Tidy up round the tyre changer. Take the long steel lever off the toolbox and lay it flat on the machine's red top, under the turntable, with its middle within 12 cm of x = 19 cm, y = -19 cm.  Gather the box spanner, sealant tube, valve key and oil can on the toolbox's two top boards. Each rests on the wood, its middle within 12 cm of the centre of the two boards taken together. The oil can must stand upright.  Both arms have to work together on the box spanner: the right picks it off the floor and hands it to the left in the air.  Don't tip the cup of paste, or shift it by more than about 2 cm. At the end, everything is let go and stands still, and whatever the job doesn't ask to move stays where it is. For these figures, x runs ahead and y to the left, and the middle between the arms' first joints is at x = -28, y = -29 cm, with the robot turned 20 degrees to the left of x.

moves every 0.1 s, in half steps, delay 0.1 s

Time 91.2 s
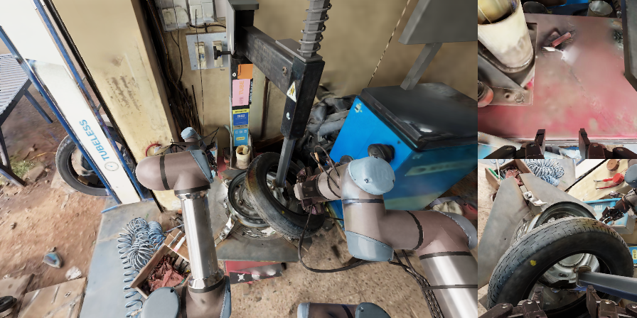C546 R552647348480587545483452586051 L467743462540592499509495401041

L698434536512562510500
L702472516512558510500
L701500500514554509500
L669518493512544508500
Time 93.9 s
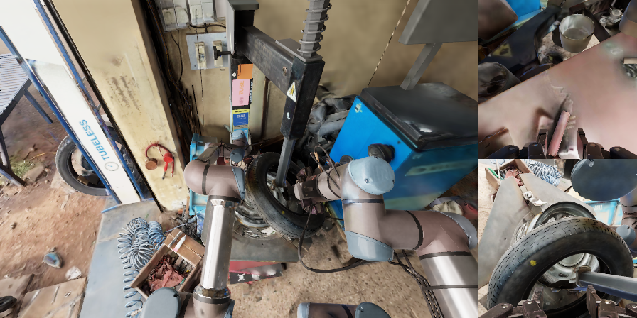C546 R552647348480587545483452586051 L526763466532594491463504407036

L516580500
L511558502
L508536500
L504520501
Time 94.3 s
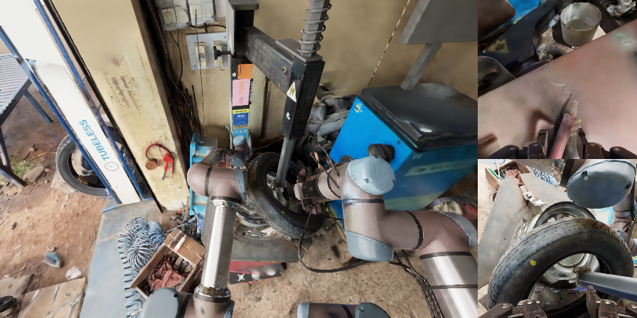C546 R552647348480587545483452586051 L528772466533594491463504407036

L502510502
L502504502
hold
hold
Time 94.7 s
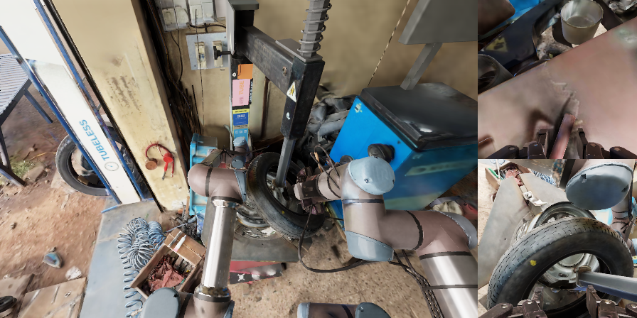C546 R552647348480587545483452586051 L528774466533594491463504407036

hold
L500500500500500500463
L500498500500500500463
L500498500500500500463
hold
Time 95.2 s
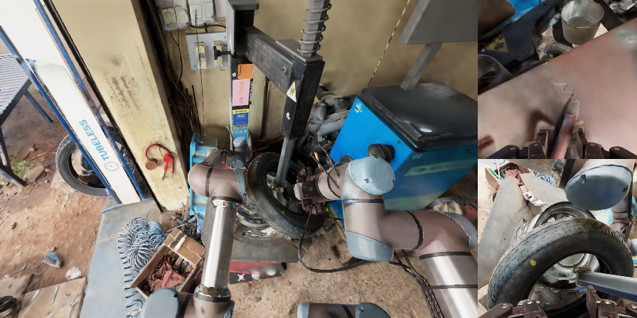C546 R552647348480587545483452586051 L528774466533594491463504407029

L500500500500500500478
L500500500500500500486
L500500500500500500486
L500500500500500500486
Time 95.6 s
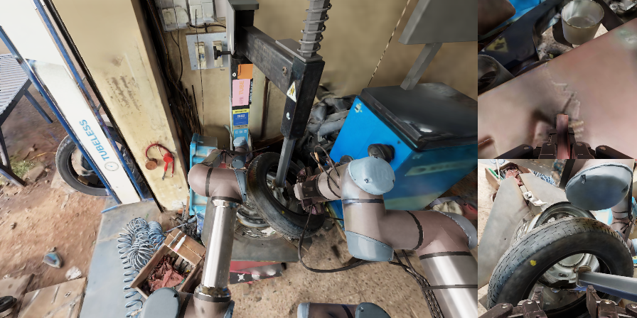C546 R552647348480587545483452586051 L528774466533594491463504407014

L496478501
L492456502
L484418503503500503490
L475384506506500507490
L464364506509500512490
L457352508512500516490
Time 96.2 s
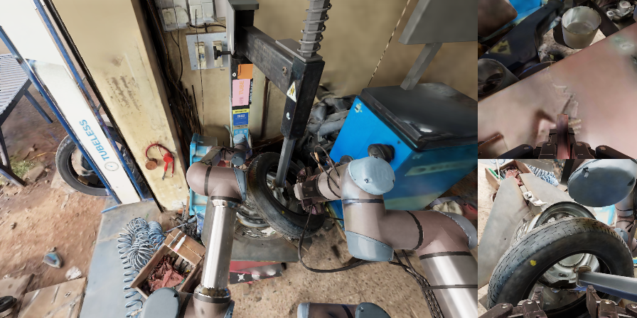C546 R552647348480587545483452586051 L527766466532595492463505407014

L457366510512500516490
L459384509512500516490
L455400508512498516490
L450410507511496514490
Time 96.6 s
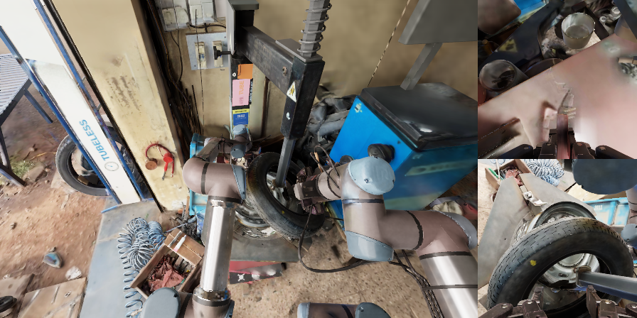C546 R552647348480587545483452586051 L523752468526596496463506407014

L411416505511486514490
L376420503509478512490
L334442500506466507490
L306462496504458501490
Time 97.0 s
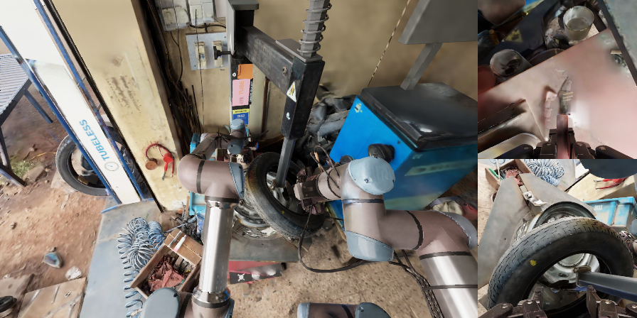C546 R552647348480587545483452586051 L515741468521598501466508407014

L302486493501454496490
L305504490498454492490
L338512489498460492490
L369514490498466492490
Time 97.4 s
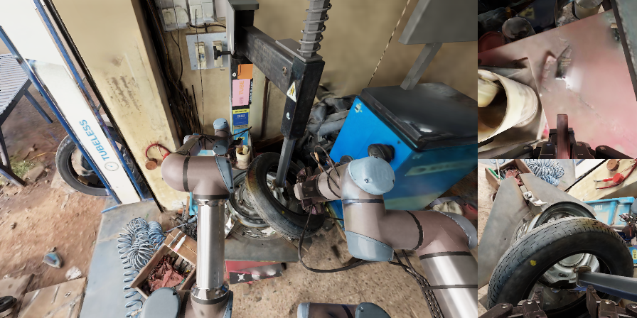C546 R552647348480587545483452586051 L490738468520598506484509402014

L385518489498470492490
L391522487498470492490
L370540476498464490490
L351556466497456488490
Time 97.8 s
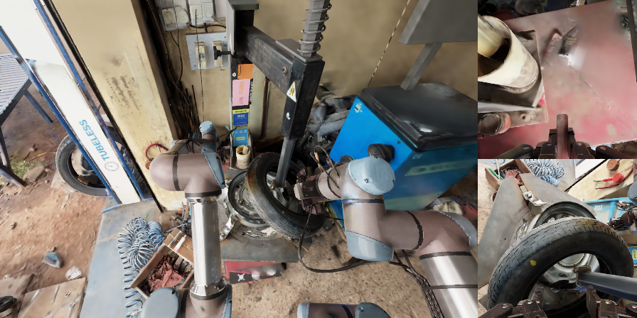C546 R552647348480587545483452586051 L475740467522597508498509400014

L338580446497450488490
L333596429497446488490
L343614410497446488490
L352626396498446490490
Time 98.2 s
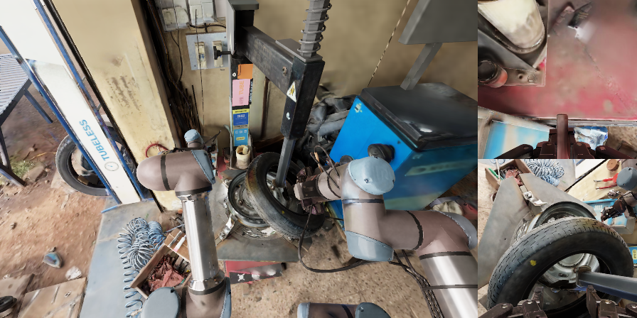C546 R552647348480587545483452586051 L457750461525596512518507402014

L369636382498448490490
L382644373498450492490
L398654363499452494490
L411656356499454494490
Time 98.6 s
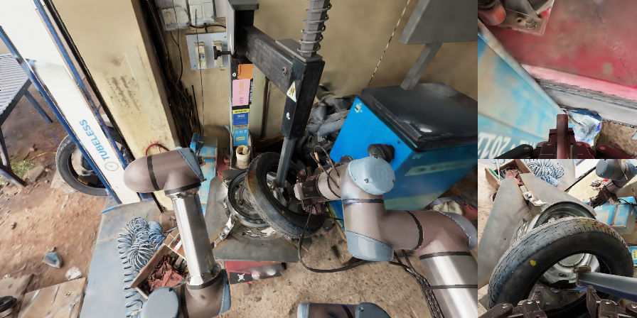C546 R552647348480587545483452586051 L442763450526595516537506407014

L426648363501458496490
L440638370501462496490
L455612391502470498490
L468592411500476498490
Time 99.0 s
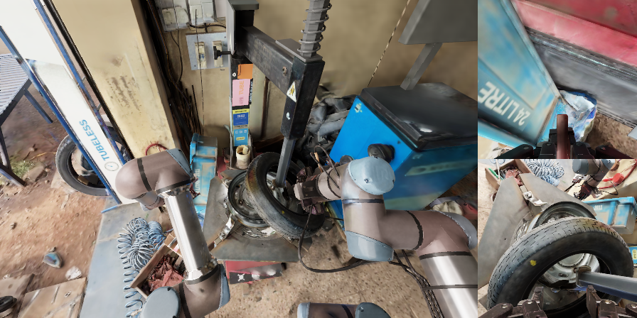C546 R552647348480587545483452586051 L431783432524595522556505417014

L471588414500478500490
L472592412500478500490
L466612395500474500490
L461632380500470500490
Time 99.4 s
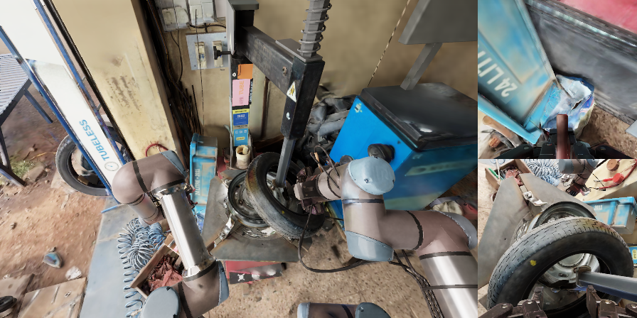C546 R552647348480587545483452586051 L427795422522594524564505423014

L458648366500466498490
L456658358500464498490
L456666356500464498490
L458670356502464498490
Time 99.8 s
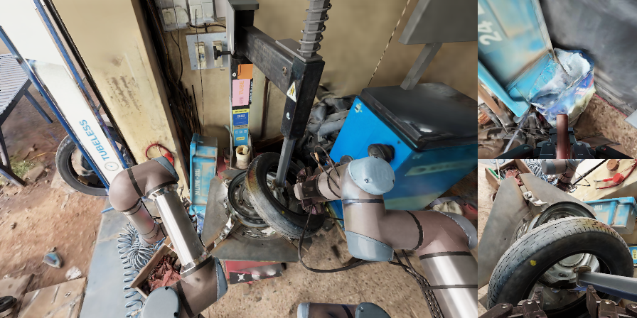C546 R552647348480587545483452586051 L422810409519594527572505431014

L462674365502466500490
L464674373502468500490
L474666401500476500490
L480658431500484500490
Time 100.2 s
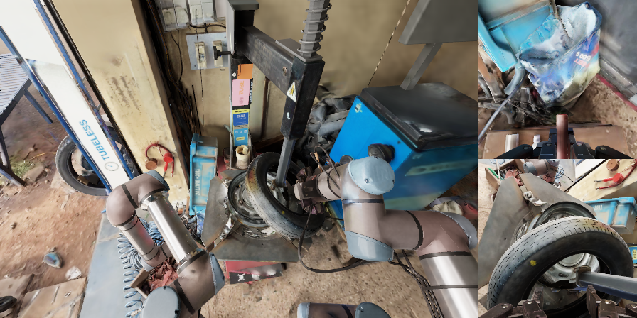C546 R552647348480587545483452586051 L416833391515594530582505443014

L489644457500490500490
L494632475
L497610486
L498590492
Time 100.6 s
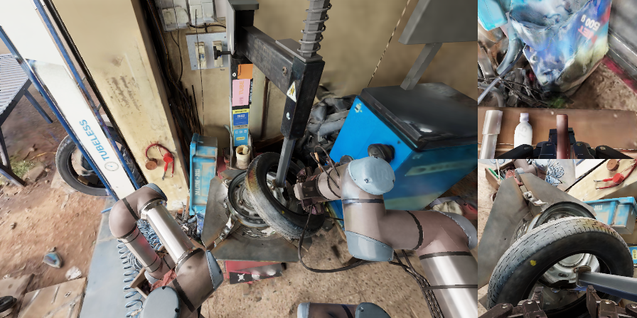C546 R552647348480587545483452586051 L415851385514594531585505448014

L499562496500500500515
L500538498500500500515
L500520498500500500515
L502510498500500500515
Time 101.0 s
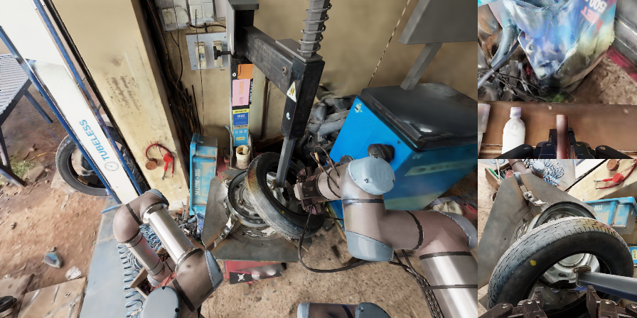C546 R552647348480587545483452586051 L414859384514594531585505448018

L502504498500500500506
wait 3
L500480498
L500458498
L505412515500504498500
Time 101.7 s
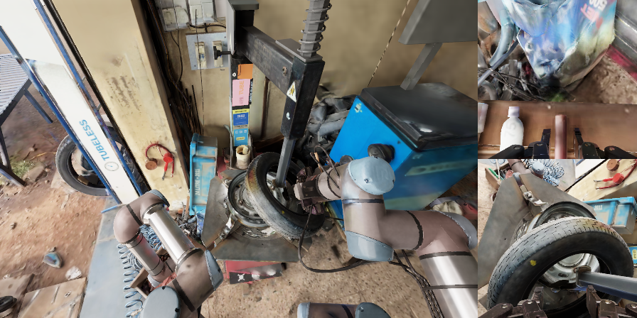C546 R552647348480587545483452586051 L415860384514594531585505448028

L507370533500506500500
L519340559498512498500
L530320579498514498500
L539312600498518498500
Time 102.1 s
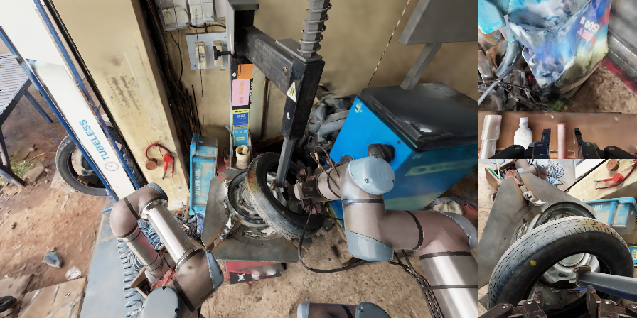C546 R552647348480587545483452586051 L416847387515594531584504446028

L546310613498520498500
L552314624498524500500
L553316630498524500500
L552336622498524500500
